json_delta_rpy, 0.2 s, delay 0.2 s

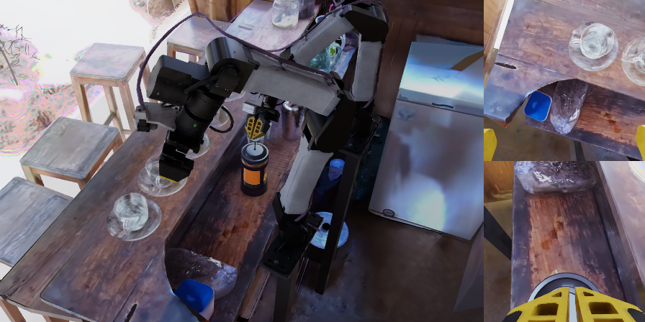R 247 18 226, -3 79 -61, 100 4 0, 4. L 212 402 479, 42 21 -88, 47 -88 1, 94. Camera -227 858 1080, 37 -60 -71, -85 -52 0

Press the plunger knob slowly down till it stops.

{"right": {"position": {"x": -0.1, "y": 0.0, "z": -3.6}, "grip": 0.03}, "left": {"grip": 1.00}}
